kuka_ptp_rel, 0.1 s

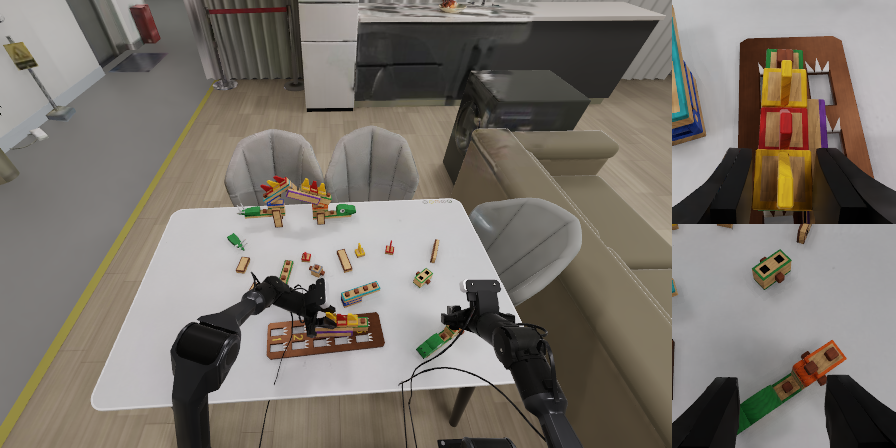R joints -4 55 -45 0 43 0, 270 -304 232, 67 -4 -74, -5 -100 0, 43. L joints -18 117 -73 -60 52 112, 348 17 72, -2 -71 -71, -100 2 0, 30. Camera -68 23 907, 69 -3 -72, -5 -100 0

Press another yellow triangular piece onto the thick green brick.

R: GRIP(43.5)
L: PTP_REL {A1 0.01, A2 0.15, A3 -0.02, A4 -0.06, A5 -0.04, A6 0.17}
L: GRIP(0.0)
